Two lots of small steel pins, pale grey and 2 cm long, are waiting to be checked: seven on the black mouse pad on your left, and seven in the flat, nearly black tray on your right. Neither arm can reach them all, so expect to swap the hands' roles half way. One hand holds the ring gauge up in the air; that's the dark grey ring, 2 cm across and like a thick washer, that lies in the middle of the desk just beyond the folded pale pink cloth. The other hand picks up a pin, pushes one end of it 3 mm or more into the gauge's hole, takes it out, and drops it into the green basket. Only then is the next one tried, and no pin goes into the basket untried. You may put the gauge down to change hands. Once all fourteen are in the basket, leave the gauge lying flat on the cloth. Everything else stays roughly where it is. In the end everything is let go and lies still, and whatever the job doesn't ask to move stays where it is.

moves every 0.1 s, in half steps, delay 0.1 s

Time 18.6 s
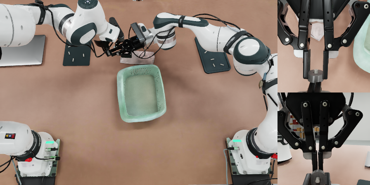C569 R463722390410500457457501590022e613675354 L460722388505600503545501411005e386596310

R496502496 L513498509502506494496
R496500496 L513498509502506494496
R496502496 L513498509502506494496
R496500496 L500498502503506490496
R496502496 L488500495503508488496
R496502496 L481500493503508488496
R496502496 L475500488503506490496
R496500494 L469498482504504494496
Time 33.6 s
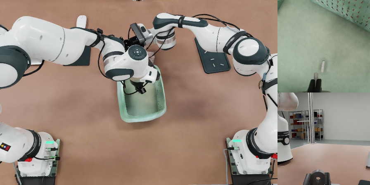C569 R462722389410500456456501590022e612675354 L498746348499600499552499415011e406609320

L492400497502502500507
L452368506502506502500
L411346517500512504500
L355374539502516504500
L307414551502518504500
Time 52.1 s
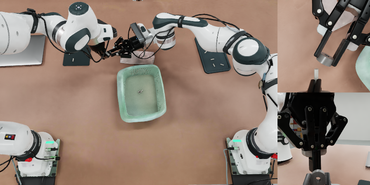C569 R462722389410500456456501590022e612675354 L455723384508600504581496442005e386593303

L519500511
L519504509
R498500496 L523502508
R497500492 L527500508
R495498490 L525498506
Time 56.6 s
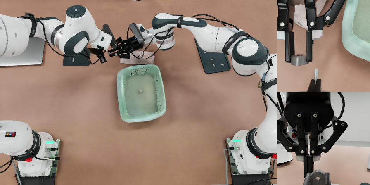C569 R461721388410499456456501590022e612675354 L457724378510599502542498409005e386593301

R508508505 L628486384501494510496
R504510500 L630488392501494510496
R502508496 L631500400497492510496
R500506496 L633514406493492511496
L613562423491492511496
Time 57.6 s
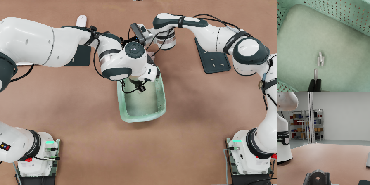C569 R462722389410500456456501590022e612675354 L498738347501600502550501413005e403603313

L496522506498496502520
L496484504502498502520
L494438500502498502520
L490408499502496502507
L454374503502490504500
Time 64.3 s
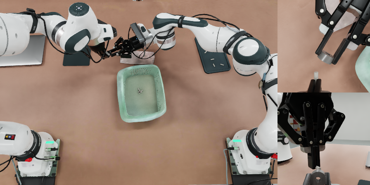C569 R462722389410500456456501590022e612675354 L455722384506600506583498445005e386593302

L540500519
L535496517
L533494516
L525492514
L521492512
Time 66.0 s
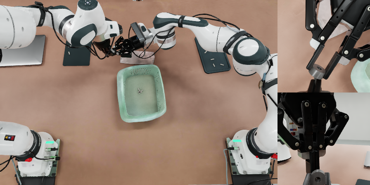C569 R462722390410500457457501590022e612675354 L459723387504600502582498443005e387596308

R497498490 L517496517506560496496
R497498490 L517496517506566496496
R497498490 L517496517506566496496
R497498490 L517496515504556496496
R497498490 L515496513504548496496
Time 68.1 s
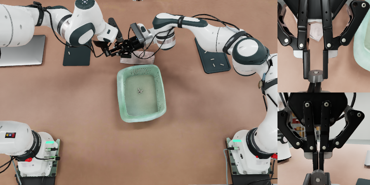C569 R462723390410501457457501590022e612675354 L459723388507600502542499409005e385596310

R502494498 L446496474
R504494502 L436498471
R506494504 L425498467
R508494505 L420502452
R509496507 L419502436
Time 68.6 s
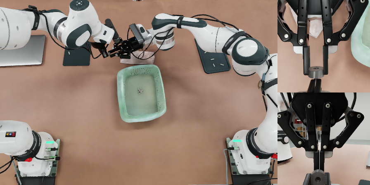C569 R461723388410501456456501590022e611675353 L456723386510599502542498409005e385595307

R509498507 L470500418
R511506507 L525494404506498504496
R508510505 L580486394504496506496
R506510502 L612484387504494506496
R502510500 L624486390503492508496
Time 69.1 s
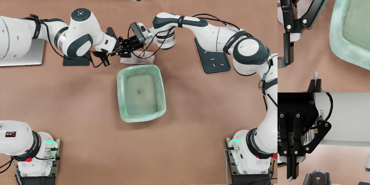C569 R462721389410499456456501590022e612675354 L462724373510600501542497409005e386593301

R500508498 L627488398503490510496
R498506498 L627500404499490510496
R498504500 L634514410495490510496
L613562425491490509496
L594606441491488509496
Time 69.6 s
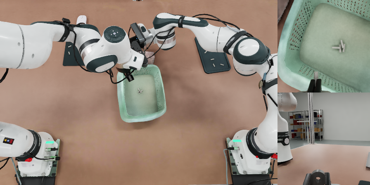C569 R462722389410500456456501590022e613675354 L489721353506600505545502411005e394595302

L552632468489488509496
L521642486489490509496
L504612500492492507496
L497578508496492504496
L496524506500494502520
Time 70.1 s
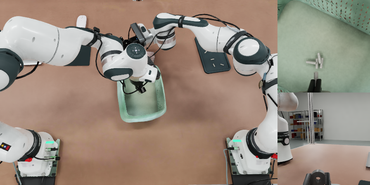C569 R462722389410500456456501590022e613675354 L499742347501600500550499413005e404606316

L496484504502496502520
L494436504504494502520
L486402501504492502507
L444370508502482504500
L403348517502474506500
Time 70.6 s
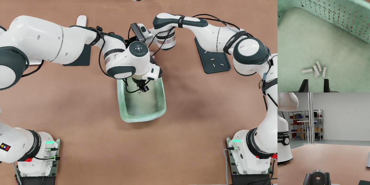C569 R462722389410500456456501590022e613675354 L502739349502600499553498415025e405607317

L344378538502464506500
L297418549504458506500
L269464551503452508500
L259492550503446508500
L269506555502442504500
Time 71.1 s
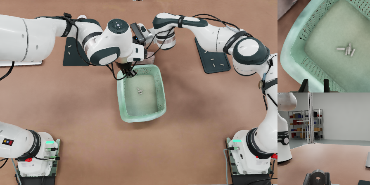C569 R462722389410500456456501590022e612675354 L480722359501600498572498431024e393595304

L280510559504438502500
L288512564504436502500
L294514568504434502500
L303518571504430500500
L311522574504428500500
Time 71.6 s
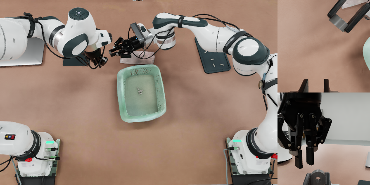C569 R462722389410500456456501590022e612675354 L444725375499600498593500462024e385591297

L317528576504430500500
L323532577502430500500
L330542581502436500500
L334552587500438500500
L358578591500444500500
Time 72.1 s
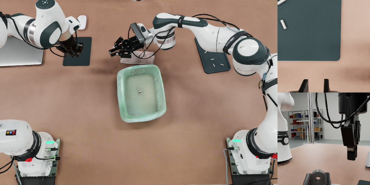C569 R462722389410500456456501590022e612675354 L411729392499600500600501504024e379593303

L383602593500448500500
L431618575500456498500
L470624558498462498500
L495604536498474498500
L502580522500486500500
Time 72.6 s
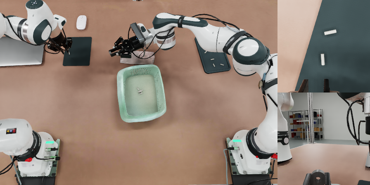C569 R462722389410500456456501590022e612675354 L393746407500600499595500532024e373601320

L501550512502492500500
L494528504
L490514499
L488510497
L488508495
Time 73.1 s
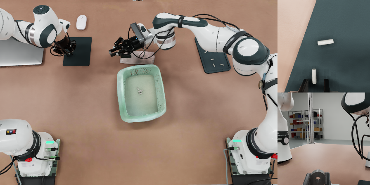C569 R462722389410500456456501590022e612675354 L394757410501600499593500536024e372608329

L490510495
L492508495
L492506495
L492504495
L492504495
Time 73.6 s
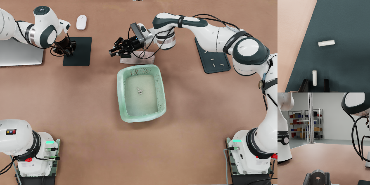C569 R462722389410500456456501590022e612675354 L394758410501600499593500536024e372608329

L492504495
L492504495
L492504495
L492504495
L492498495
L492490495
L492490495502498502476
L492490495502498502476
L491490493500498502477
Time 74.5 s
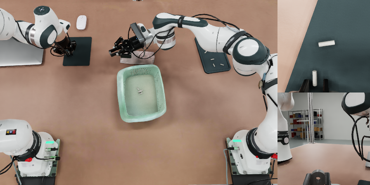C569 R462722389410500456456501590022e612675354 L394757410501600499593500536014e373608329

L491492493500498502494
L491480493
L491468491
L497434488502510502500
L501400486502520502496
L533370461502540500496
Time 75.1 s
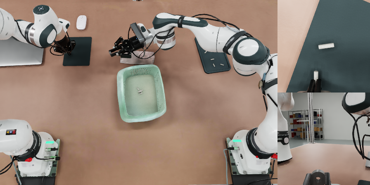C569 R462722389410500456456501590022e612675354 L394755411500600501594500535005e373607327

L563350435500552500496
L603368400500564498496
L625394376500572498496
L638422363502576498496
L640442363500580498496
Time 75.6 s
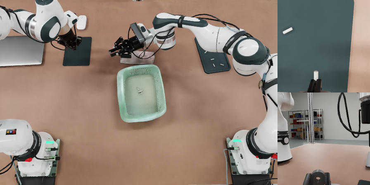C569 R462722389410500456456501590022e612675354 L412734404502600504600498500005e377597313

L641448369500576498496
L639448377502574498496
L633452408502564498496
L628456438500556498496
L600466472498538500496
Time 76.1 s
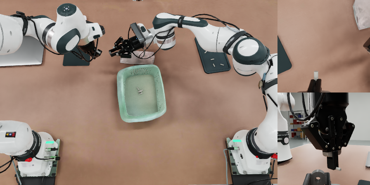C569 R462722389410500456456501590022e612675354 L443726385506600505590497456005e384593302

L578476502496524500496
L551488516496514500496
L536500521494508500496
L527510518494504500496
L525510512492504503496
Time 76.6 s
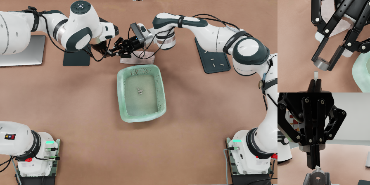C569 R462722389410500456456501590022e612675354 L457721385507600506583497444005e386593303

L525508510494502502496
L529502510
R498498496 L527500508
R496498494 L525498506
R495498492 L522498504
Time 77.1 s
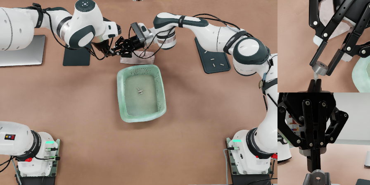C569 R463722390410500457457501590022e613675354 L458722386505600504583498444005e387595306

R493498490 L522498504
R493498490 L522498504
R493498490 L522498504
R493498492 L522498504
R493498492 L523498506
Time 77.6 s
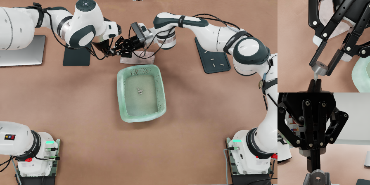C569 R463722390410500457457501590022e613675354 L459722386505600504583498444005e387595307

R493498492 L521496506
R495500492 L519494507
R496500494 L515494507
R496500494 L515494507
R496500494 L513496507502512498496
R496500494 L511496509502524498496
R496500494 L515496513502544498496
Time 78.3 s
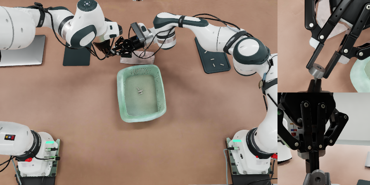C569 R463722390410500456456501590022e613675354 L459722386505600503582498442005e387595308

R496500494 L519496519504558498496
R496500494 L518496521504564498496
R496500494 L517496519504566498496
R493500492 L517496517502556496496
R493500492 L515496515502546496496
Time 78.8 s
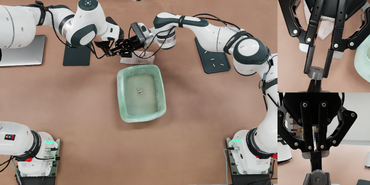C569 R463722390410500456456501590022e613675354 L460722388504600504558501419005e387596309

R494502494 L511498511500530496496
R494500494 L511496509500518496496
R494500494 L511496509500510496496
R494500494 L511496507500508496496
R494500494 L511496507500506496496
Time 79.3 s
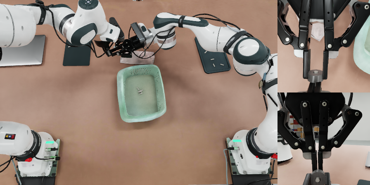C569 R463722390410500456456501590022e613675354 L460722388504600503546501411005e387596310

R494500494 L511496507500506496496
R494500494 L511496507500506496496
R494500494 L511496507500506496496
R494500494 L498498502500508494496
R494500494 L488498495499510492496
R494500494 L481498491499510492496
R494500496 L477500488499506492496
R496500498 L471500484499504492496
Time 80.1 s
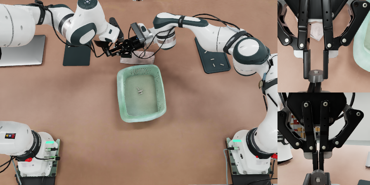C569 R462722390410500456456501590022e612675354 L460722388505600503543500410005e386596310

L464500481502502494496
L456498477
R500496500 L446496474
R502496502 L435496469
R504496506 L425498467
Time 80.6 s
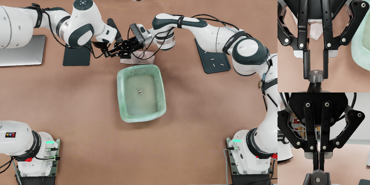C569 R461723388410501456456501590022e612675354 L458723387509600502543498410005e385595308

R507496510 L420500452
R507496510 L419500436
R509498509 L470498418
R509500509 L523494404
R509504507 L576488394502498506496
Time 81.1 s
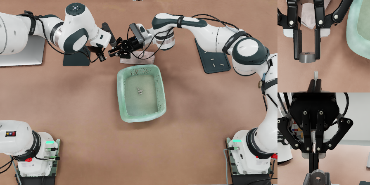C569 R461722389410500456456501590022e612675354 L454724381509600502542498409005e385593302

R506504504 L610488387500494506496
R502504498 L622490389501494508496
R500504496 L627492396499494510496
R500504496 L627504404497492510496
R500504496 L632518410493492511496
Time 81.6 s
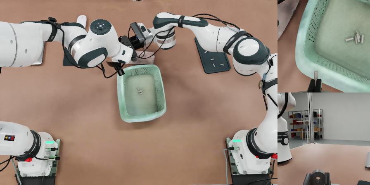C569 R462722390410500456456501590022e612675354 L479721360507600505544501410005e391593300

R500504498 L611566428491490509496
L590608443489490509496
L546634470489490509496
L517640489489492511496
L500610504492494507496
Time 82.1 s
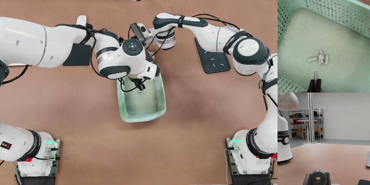C569 R462722389410500456456501590022e612675354 L498732347503600503549501413005e401601311

L497574508494494504496
L495522508498496502520
L492484507502498502520
L490436507504500502520
L484404503502500502507
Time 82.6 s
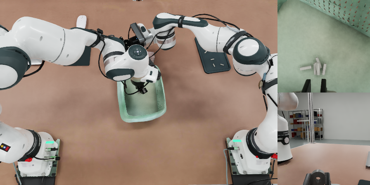C569 R462722389410500456456501590022e612675354 L500744348501600499552499414021e406608318

L445370510
L405348519
L347376540502502506500
L299418551503504508500
L269464553503504508500
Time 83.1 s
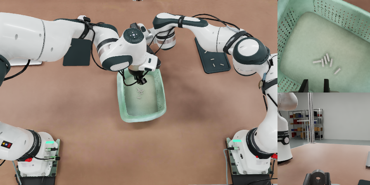C569 R462722389410500456456501590022e612675354 L496724353503600499552498415025e399600311

L259492552501502508500
L269504555
L280508561
L291512570
L299514575504502502500
